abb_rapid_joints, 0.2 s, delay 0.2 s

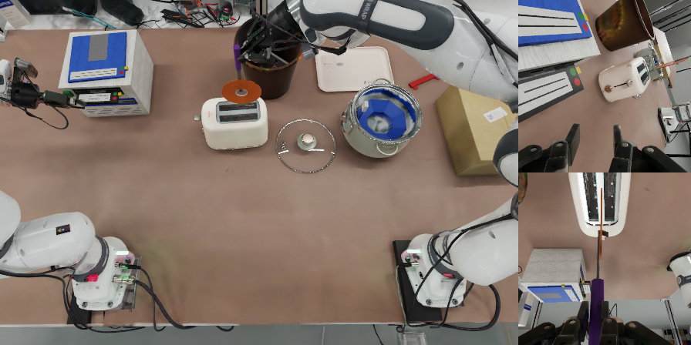R joints 29 13 14 -96 45 132 104, 470 61 421, -6 73 -68, -100 -9 -1, 16. L joints 15 13 19 -124 -53 91 78, 455 585 224, 7 -88 -47, -33 -47 82, 36. Camera -94 17 1061, 35 0 -94, -1 -100 -1
T_ROB_R: MoveAbsJ [29.4,12.6,13.6,-96.2,45.2,132.4,103.5], vmax, fine, tool0;
T_ROB_R: g_MoveTo 15.6;
T_ROB_L: MoveAbsJ [14.9,13.0,18.7,-123.8,-52.7,90.6,77.9], vmax, fine, tool0;
T_ROB_L: g_MoveTo 35.9;

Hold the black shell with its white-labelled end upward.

T_ROB_R: g_MoveTo 0.0;
T_ROB_L: MoveAbsJ [28.0,30.7,20.9,-119.0,-68.6,77.3,73.4], vmax, fine, tool0;
T_ROB_L: g_MoveTo 35.0;
